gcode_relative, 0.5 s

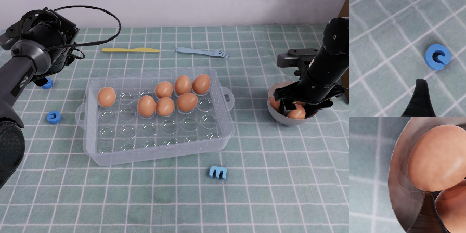R 451 -217 32, 8 8 -99, 12 -99 -7, 52. L 553 362 72, 38 47 -80, 81 -59 4, 55. Camera 48 48 543, 61 1 -79, 0 -100 -2

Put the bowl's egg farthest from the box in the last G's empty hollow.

T1 G91 G1 X-0.3 Y-0.1 Z-0.6 A-0.1 B-0.1 C-0.1 S38.7
T2 G91 G1 X0.0 Y0.0 Z0.0 A0.0 B0.0 C0.0 S54.6
